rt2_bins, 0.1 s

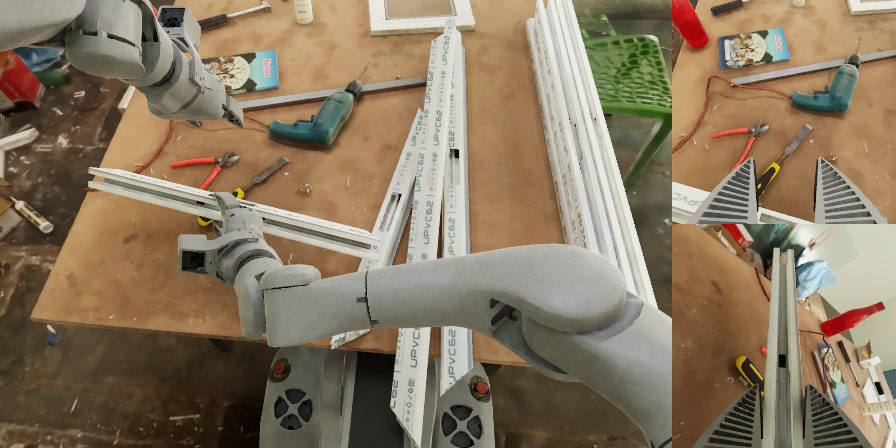R 565 303 128, 72 50 -48, 62 -14 77, 44. L 659 291 260, 47 2 -88, 3 -100 -1, 61. Camera 122 9 833, 51 10 -85, 10 -99 -6

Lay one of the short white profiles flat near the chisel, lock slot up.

0 127 138 126 127 123 135 255 128 128 128 128 128 128 122
